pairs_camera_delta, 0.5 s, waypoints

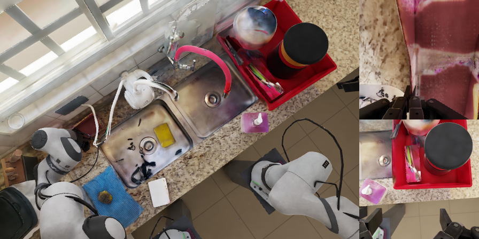R 563 -135 782, -13 -6 99, 86 -50 8, 88. L -455 101 1169, 10 9 99, -58 -81 13, 3. Camera 1214, 0 -16 -99

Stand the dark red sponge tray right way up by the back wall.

R: position x=+0 y=+2 z=+0 rotation rx=+0.5 ry=-0.5 rz=+0.0 grip=+1 | L: position x=+1 y=+1 z=-2 grip=-3
